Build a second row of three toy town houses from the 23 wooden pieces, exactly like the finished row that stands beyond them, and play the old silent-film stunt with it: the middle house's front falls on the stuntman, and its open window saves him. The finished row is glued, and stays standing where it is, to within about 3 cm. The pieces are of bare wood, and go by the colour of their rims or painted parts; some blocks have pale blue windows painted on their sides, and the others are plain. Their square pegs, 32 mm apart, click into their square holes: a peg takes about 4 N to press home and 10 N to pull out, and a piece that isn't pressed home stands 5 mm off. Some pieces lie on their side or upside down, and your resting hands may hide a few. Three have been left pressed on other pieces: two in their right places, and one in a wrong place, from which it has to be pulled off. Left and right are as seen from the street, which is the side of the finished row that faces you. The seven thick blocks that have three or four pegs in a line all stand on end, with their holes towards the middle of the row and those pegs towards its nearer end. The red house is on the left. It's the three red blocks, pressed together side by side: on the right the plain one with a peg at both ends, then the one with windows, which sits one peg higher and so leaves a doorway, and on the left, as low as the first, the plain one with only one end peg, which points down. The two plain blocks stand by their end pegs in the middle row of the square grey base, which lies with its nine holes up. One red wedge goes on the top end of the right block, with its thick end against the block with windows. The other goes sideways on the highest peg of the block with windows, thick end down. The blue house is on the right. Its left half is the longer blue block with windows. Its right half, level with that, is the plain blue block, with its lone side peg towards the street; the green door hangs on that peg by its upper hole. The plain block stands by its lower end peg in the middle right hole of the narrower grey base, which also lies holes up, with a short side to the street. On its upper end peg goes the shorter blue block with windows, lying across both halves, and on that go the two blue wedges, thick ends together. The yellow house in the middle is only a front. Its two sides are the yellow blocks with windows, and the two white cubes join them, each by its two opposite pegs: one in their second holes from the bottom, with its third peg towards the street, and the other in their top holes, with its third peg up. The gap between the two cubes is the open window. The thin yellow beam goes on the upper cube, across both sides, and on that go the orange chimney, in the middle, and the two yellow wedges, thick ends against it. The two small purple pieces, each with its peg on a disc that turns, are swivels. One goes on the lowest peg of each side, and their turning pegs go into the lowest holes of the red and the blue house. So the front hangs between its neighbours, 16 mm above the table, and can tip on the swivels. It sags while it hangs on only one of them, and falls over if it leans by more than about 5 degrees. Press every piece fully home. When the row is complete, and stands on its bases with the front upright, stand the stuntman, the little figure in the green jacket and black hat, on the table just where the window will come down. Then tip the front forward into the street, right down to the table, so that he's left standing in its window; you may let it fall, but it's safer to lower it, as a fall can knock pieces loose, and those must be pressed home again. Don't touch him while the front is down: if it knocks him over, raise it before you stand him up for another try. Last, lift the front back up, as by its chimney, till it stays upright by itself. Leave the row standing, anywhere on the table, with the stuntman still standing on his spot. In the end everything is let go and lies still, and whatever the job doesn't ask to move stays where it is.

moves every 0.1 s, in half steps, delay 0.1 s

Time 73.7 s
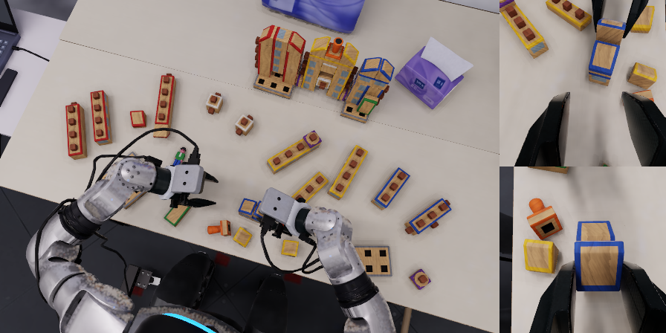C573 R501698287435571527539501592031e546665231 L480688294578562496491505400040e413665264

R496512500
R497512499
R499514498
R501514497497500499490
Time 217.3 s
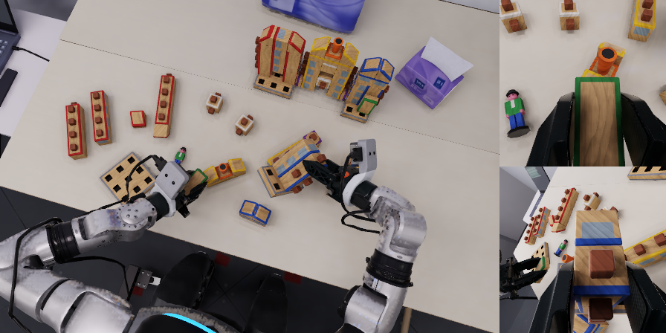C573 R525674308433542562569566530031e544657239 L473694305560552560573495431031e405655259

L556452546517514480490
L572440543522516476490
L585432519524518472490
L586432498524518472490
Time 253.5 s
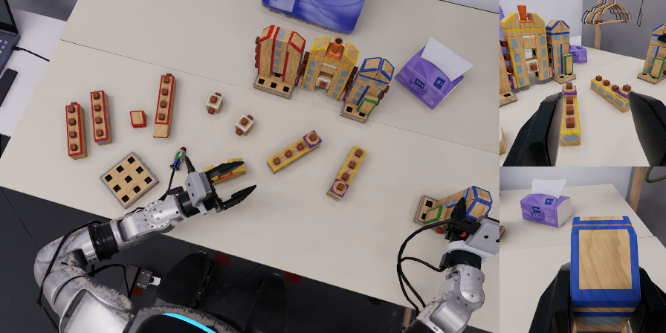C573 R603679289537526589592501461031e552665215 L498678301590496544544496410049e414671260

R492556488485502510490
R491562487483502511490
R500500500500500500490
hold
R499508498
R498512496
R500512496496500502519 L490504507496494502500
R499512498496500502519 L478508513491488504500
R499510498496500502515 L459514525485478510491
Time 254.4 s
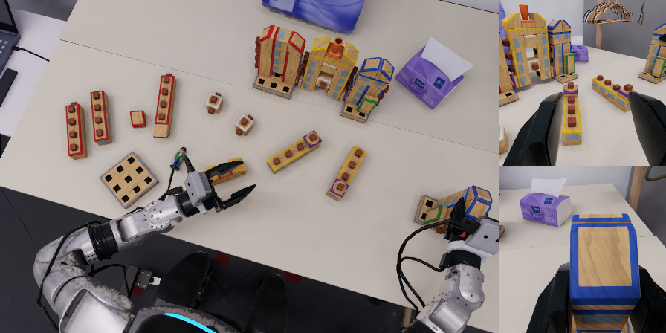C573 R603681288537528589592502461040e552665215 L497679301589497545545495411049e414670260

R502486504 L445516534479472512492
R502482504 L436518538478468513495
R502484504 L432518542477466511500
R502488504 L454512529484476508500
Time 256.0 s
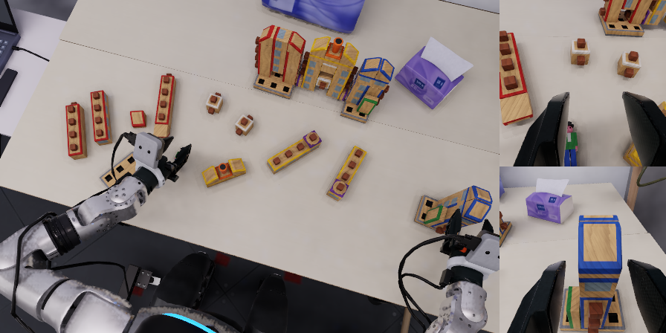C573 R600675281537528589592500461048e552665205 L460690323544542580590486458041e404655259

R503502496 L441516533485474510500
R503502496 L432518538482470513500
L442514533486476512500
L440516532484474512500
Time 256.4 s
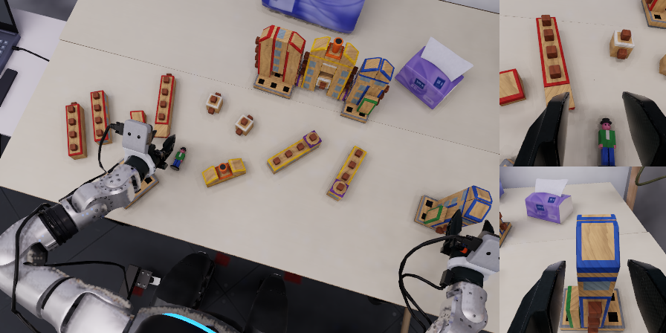C573 R600675281537528588592500461048e552665205 L450693328528553580596489473041e405653261

L433518535482470513500
L443514530485474510500
L444520523485476510500
L449520523485478510500
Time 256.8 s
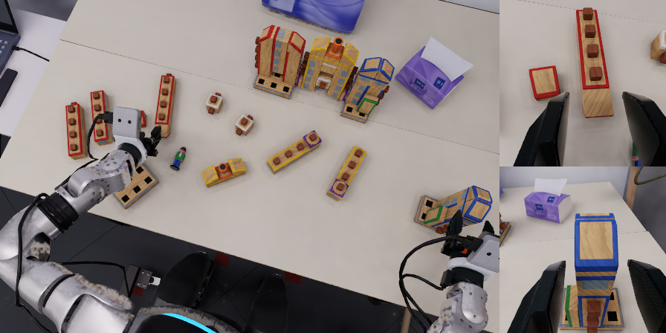C573 R600675281538528588592501461048e552665205 L442695333514561578599493488041e407653264

L450516525485478510500e516518514
L458516518488482508500e514520511
L464512518492484506500
L469504522497486508500
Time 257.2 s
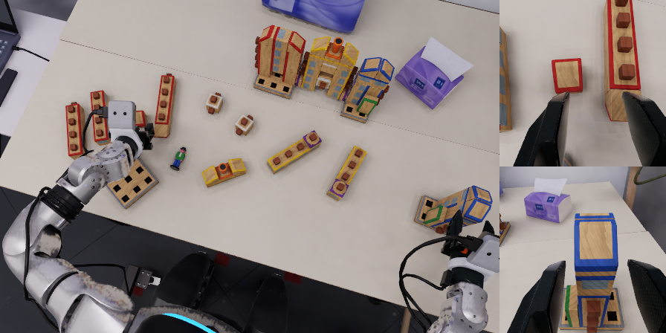C573 R600675281538528588592501461048e552665205 L436699336504568573600496499041e409655266

L475508517496488506500
L477512511495490507500
L477510511496492506500
L479510512496492506500e514516506
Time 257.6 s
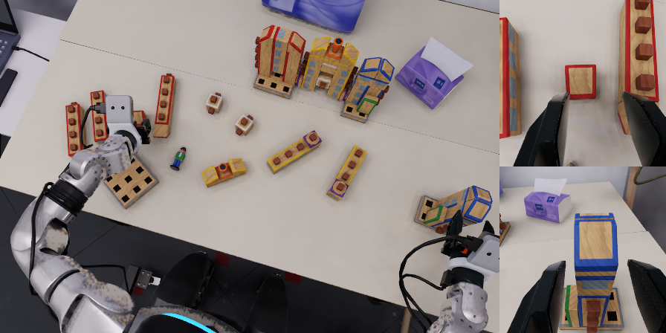C573 R600675281538528588592501461048e552665205 L434700339498570571600498504041e411657268

L479510512496492506500e515518508
L482500513500494504500
L481492511503494505500
L489494505
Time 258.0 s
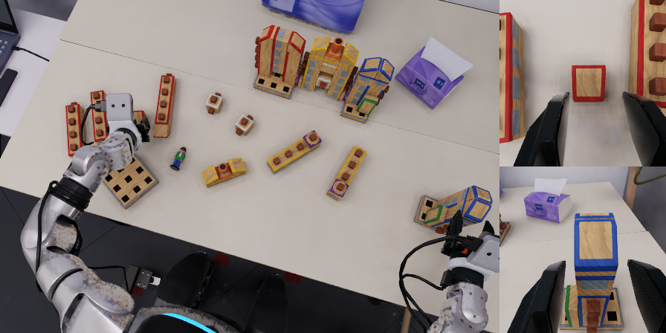C573 R600675281538528588592501461048e552665205 L432702340495572570600501507041e413659269

L492494506
L494494505
L494494505
L493496504
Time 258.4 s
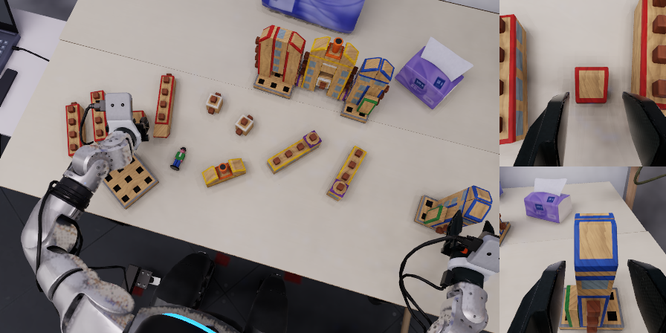C573 R600675281538528588592501461048e552665205 L431702340494571570600501508041e413659269

L495498503
hold
hold
hold
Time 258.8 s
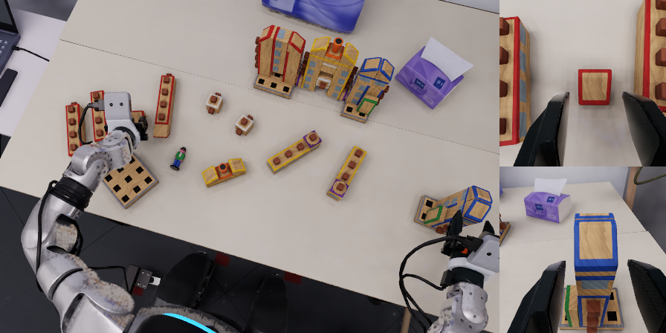C573 R600675281538528588592501461048e552665205 L431702340493571570600502508041e414659269

hold
L501516511502502499500
L502532523504502500500
L500546527
L495548527
L493540521
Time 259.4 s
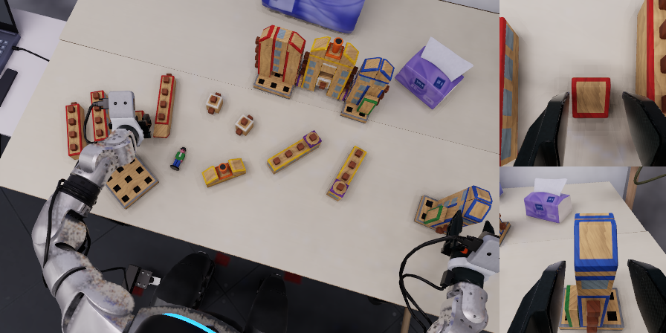C573 R600675281538528588592501461048e552665205 L432707344494570572600501508041e417661271

L492534515
L495522507499500503460
L496512502499500503460
L502506499498502501470
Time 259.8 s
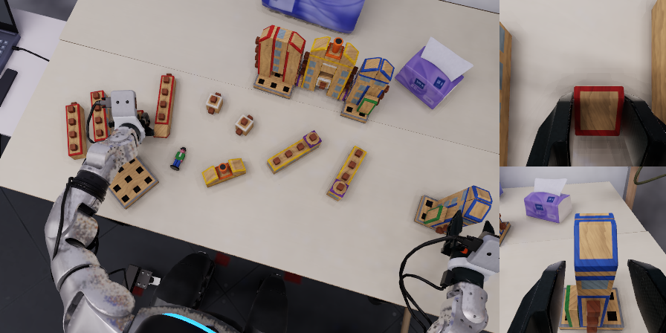C573 R600675281538528588592501461048e552665205 L430711347493569572600501509031e420663273

L504506498498502501470
L504506498498502501470
L503498496
L503490496
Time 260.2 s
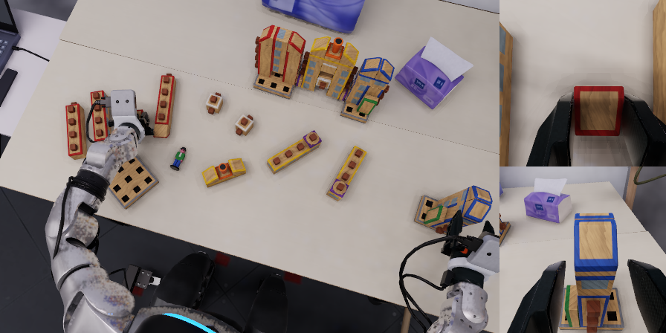C573 R600675281538528588592501461048e552665205 L430711347493569572600502508031e420663273

L505476496
L504466498
L482450486500496496490
L459440476498492496490
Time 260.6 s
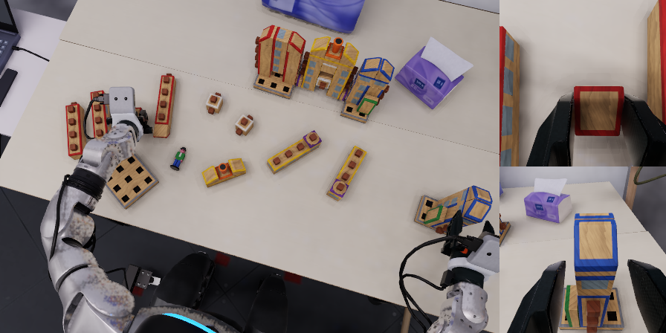C573 R600675281538528588592501461048e552665205 L429707347492570571600503508031e418661273

L448442467500490496490
L458458469499492494490
L463470474499494494490
L469472482501494493490
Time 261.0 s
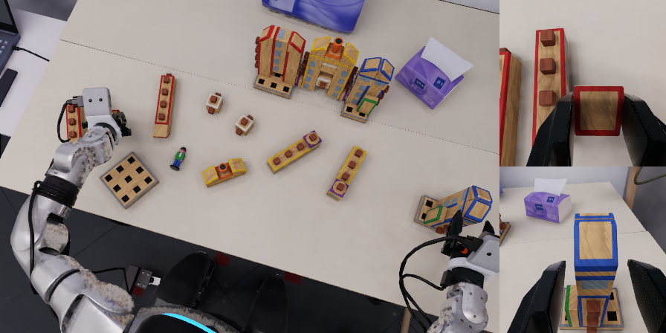C573 R600675281538528588592501461048e552665205 L419699341487570570599504514031e411655268

L479480488501496493490
L484492490502496495490
L485498492e493512486
L483500493503496496490e496514487
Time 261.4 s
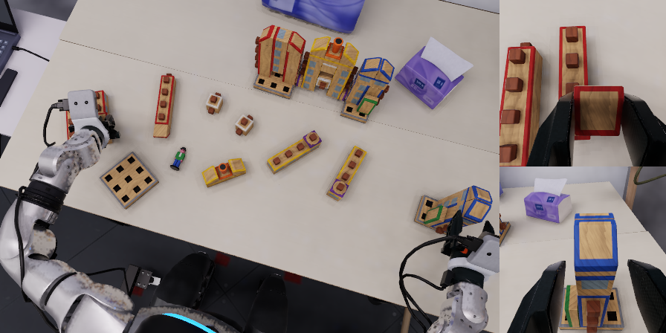C573 R600675281538528588592501461048e552665205 L415698338487571569599502517031e408653265

L482496495
L482498495502496499490
L486502494
L484500494
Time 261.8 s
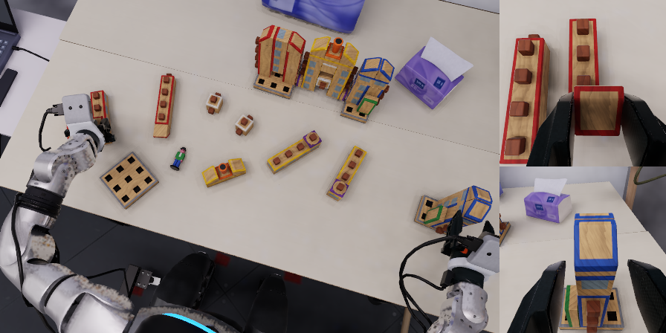C573 R600675281538528588592501461048e552665205 L412698337486571569598501518031e407655263

L486502494
L491496500
L495492503
L496494502
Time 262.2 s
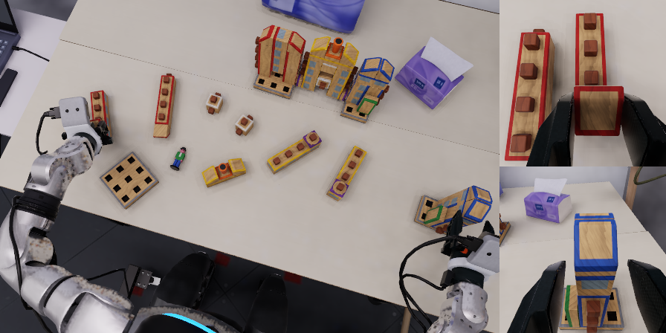C573 R600675281538528588592501461048e552665205 L411699336486571569598500519031e406655262

L496494502e502506499
L496494502
L497498499
hold
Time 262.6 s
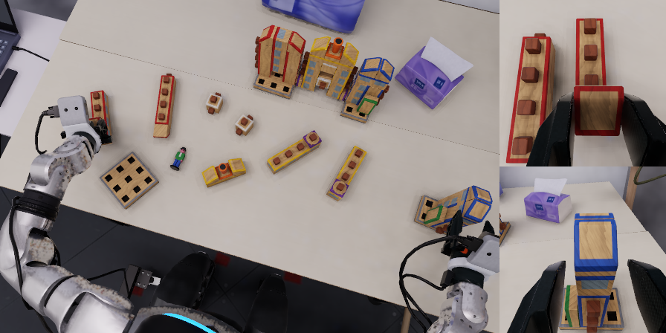C573 R600675281538528588592501461048e552665205 L410699336486571570598500519031e406655262

hold
hold
hold
hold
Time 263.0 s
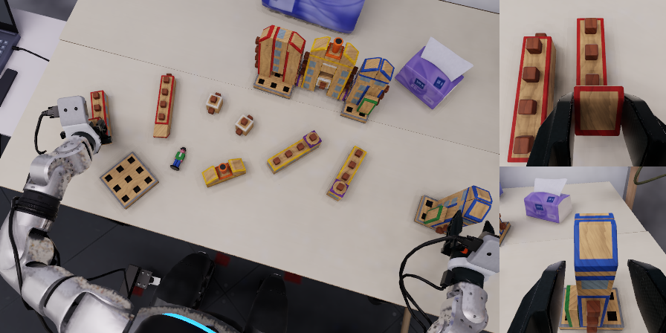C573 R600675281538528588592501461048e552665205 L410698336486571570598500519031e406655262

hold
L498504501500498500490
L497506499
L497506499
L496506502
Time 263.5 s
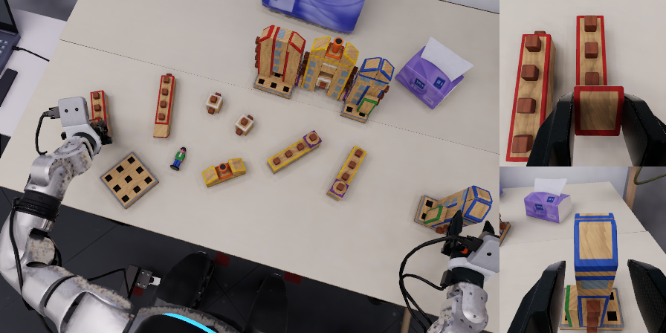C573 R600675281538528588592501461048e552665205 L410699336486571569598500519031e406656262

L498508501
L498510501
L498508501
L498508501
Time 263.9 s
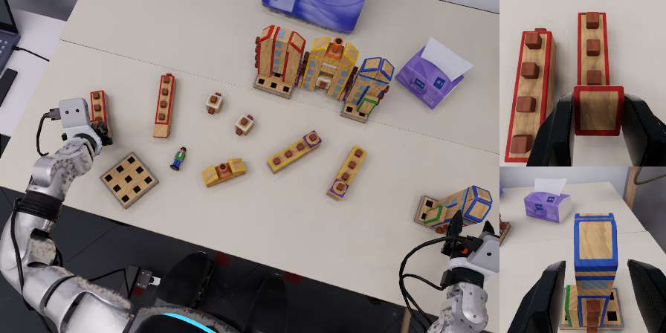C573 R600675281538528588592501461048e552665205 L410700336486571569598501520031e406657261

L499508498
L499510498
L499508498
L500504500
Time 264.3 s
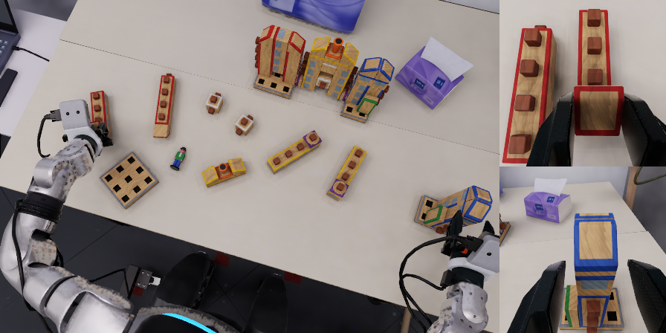C573 R600675281538528588592501461048e552665205 L410702336485570569598501520031e406657261

L500502500
hold
L501508497
L499514494497500499490
L501518493
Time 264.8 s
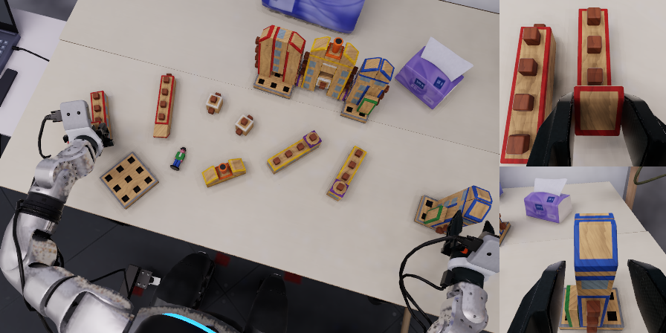C573 R600675281538528588592501461048e552665205 L410702336485570570598500520031e407658261

L501522488494500501490
L501524488494500501490
L502526486491502500490
L501530484491502500490
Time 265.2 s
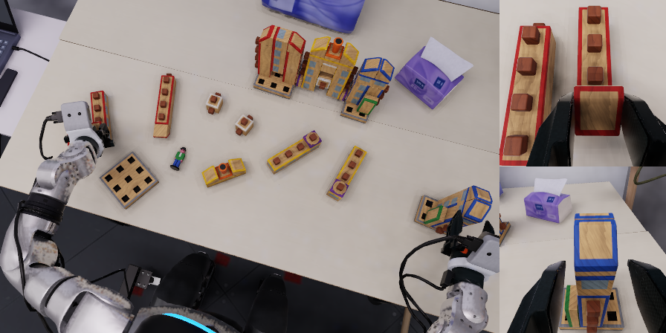C573 R600675281538528588592501461048e552665205 L410703336485570570598501520031e407658261

L502532481488502499490
L502532481490500498490
L505536478488502499490
L500500500500500500490
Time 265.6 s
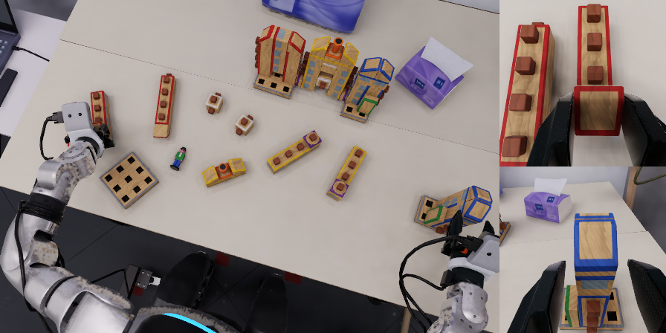C573 R600675281538528588592501461048e552665205 L410703336485570570598501520031e407658261

L500500500
L499504498
L499504498
L499512494
L499518489493500499490
L499524485493500499490
L500528482490500498490
L503532479494500501490
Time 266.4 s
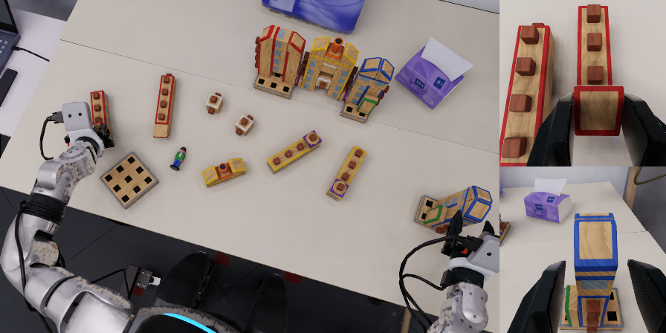C573 R600675281538528588592501461048e552665205 L410703336485569571598501520031e407658261

L501538475495500503490
L502536477
L502536477493500495490
L500538473491500487490
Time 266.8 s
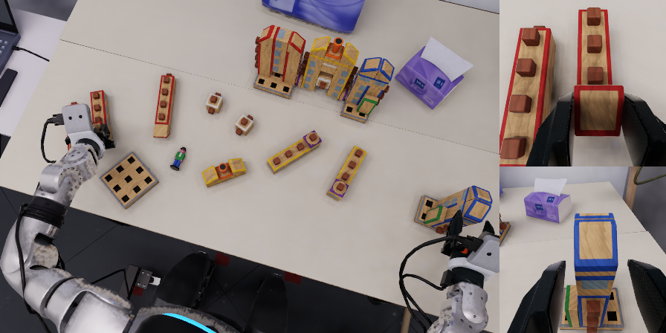C573 R600675281538528588592501461048e552665205 L410703336485566573598501520031e406659260

L504536476483500484490
L505538478472502485490
L505542473464502495490
L506544471464502504490
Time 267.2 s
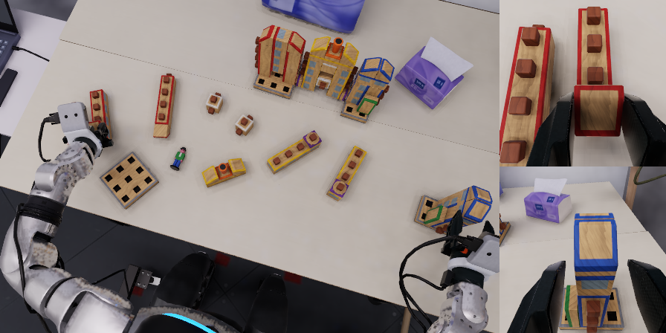C573 R600675281538528588592501461048e552665205 L410703337488569572598496520031e407658261

L506542471473502513490
L503540470481502516490
L503538470494502514490
L501536470500502513490
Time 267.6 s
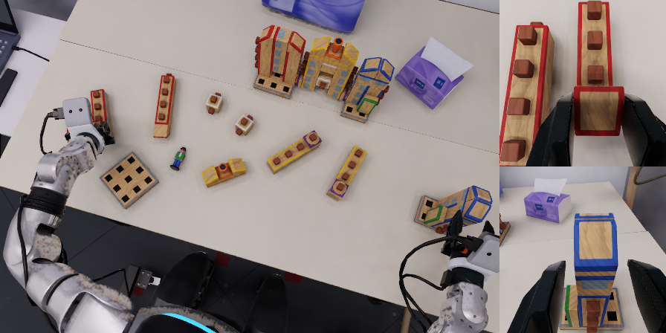C573 R600675281538528588592501461048e552665205 L410703337484572568598502520031e408658263

L502534472503502501490
L500534473498500492490
L501534475488502488490
L500534478479500493490
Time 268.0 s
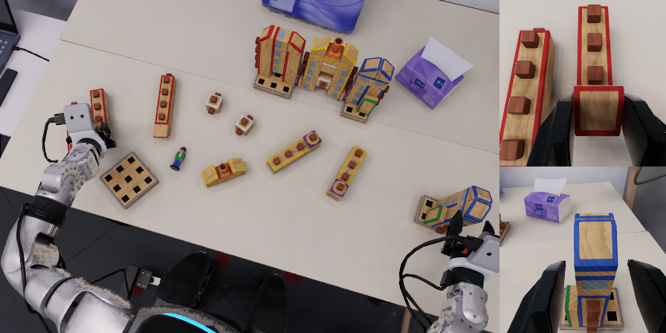C573 R600675281538528588592501461048e552665205 L410703336484566573598502520031e407659260

L499530480480500496490
L500522482486500498490
L500514487492500497490
L500508491495500498490
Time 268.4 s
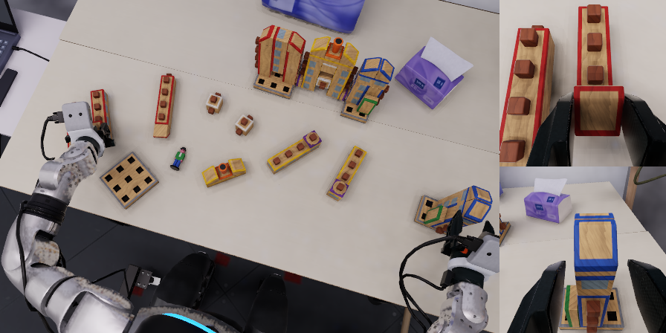C573 R600675281538528588592501461048e552665205 L410703337485568571598501520031e407659261

L499508494
L498508492
L498510492
L498510492
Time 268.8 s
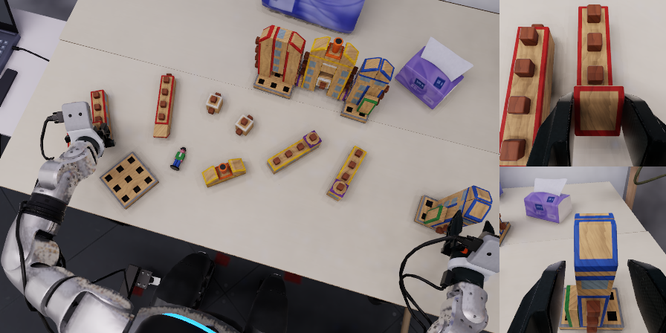C573 R600675281538528588592501461048e552665205 L410703336485569571598501520031e407659261

L498510492
L498508492
L499508494
L499508494
L499508494
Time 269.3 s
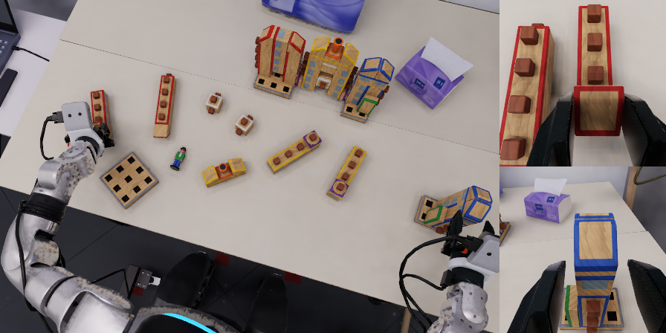C573 R600675281538528588592501461048e552665205 L410703336485569571598500520031e407658261

L502506495
L500506496
L496504497
L499504498
L499504498
L499504498
L499504498
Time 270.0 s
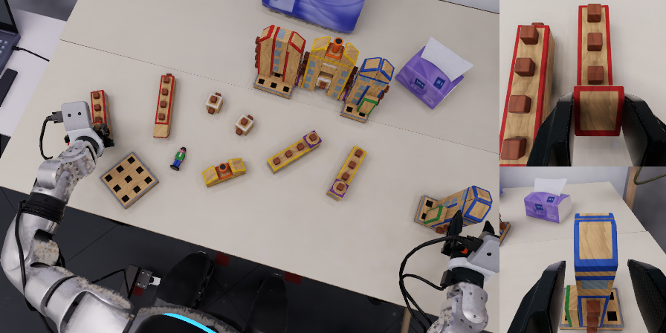C573 R600675281538528588592501461048e552665205 L410703336486570570598500520031e407658261

L499504498
L499504498
hold
L499504498
L499504498500498500519
L499504498500498500519
L498502501502498499515
L503482514509500500500
L502482513509500500500
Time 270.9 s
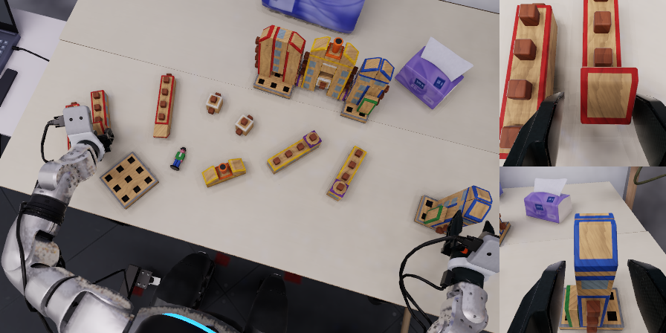C573 R600675281538528588592501461048e552665205 L409706334485572567598501521049e407659261

L501486511
L502488508
L501484497
L501474488
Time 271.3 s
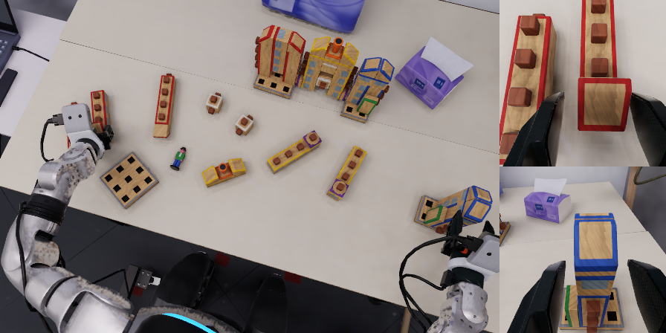C573 R600675281538528588592501461048e552665205 L410704335485570569598500521049e406658260

L507458474
L512446465
L500454464508502498500
L485468465517502498500
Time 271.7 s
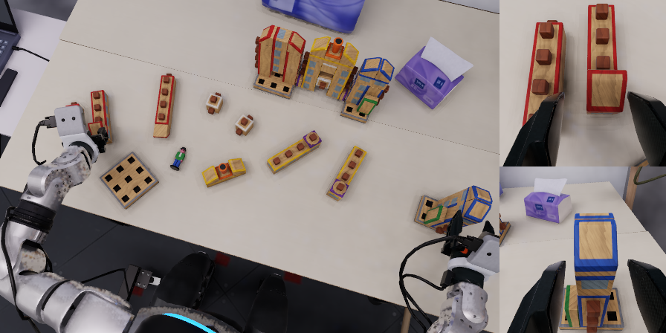C573 R600675281538528588592501461048e552665205 L409698330483570569598503521049e403655256

L468484471525500501500e483516437
L464488482526502503500e490520443
L464490486522502505500
L467492487519502506500
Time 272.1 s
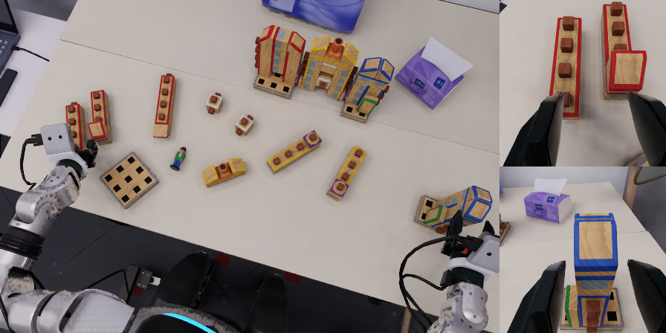C573 R600675281538528588592501461048e552665205 L404697324484563576598500521049e400656246

L477498489513500505500
L480502496511500504500
L485508501508500503500
L481516498506498504500
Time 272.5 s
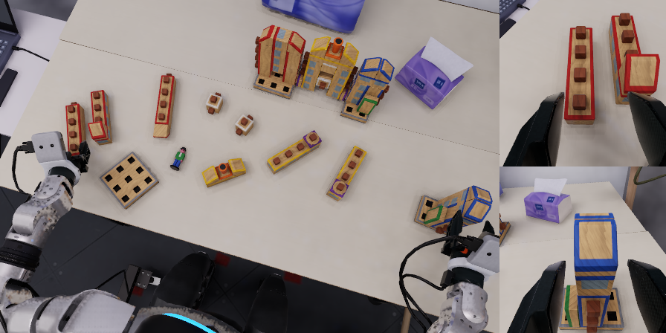C573 R600675281538528588592501461048e552665205 L400696323483555582598500520049e400657242

L481520498
L483518497504498503500
L483518497504500503500
L487514495
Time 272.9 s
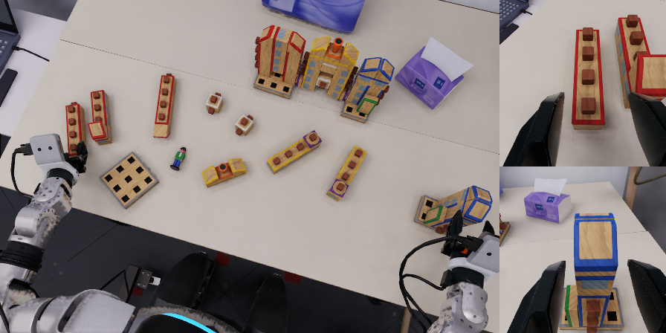C573 R600675281538528588592501461048e552665205 L398698324483552583598501520049e400659241

L491510495
L496508495
L496508495
L495508494
